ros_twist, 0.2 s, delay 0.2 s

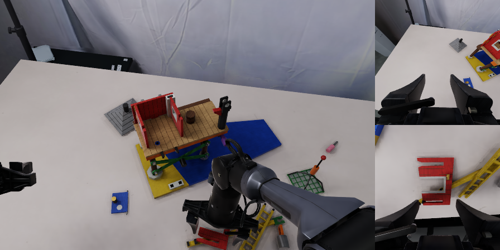R 202 -85 52, -24 5 -97, -14 -99 -2, 85. L 212 347 214, 70 11 -71, 16 -99 0, 58. Camera -16 -55 734, 60 10 -79, 16 -99 0

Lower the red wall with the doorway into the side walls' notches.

right_twist: {linear: {x: -0.003, y: -0.002, z: -0.022}, angular: {x: 0.00, y: 0.00, z: 0.00}}
right_gripper: {position: 0.086}
left_twist: {linear: {x: 0.000, y: 0.000, z: 0.000}, angular: {x: 0.00, y: 0.00, z: 0.00}}
left_gripper: {position: 0.058}
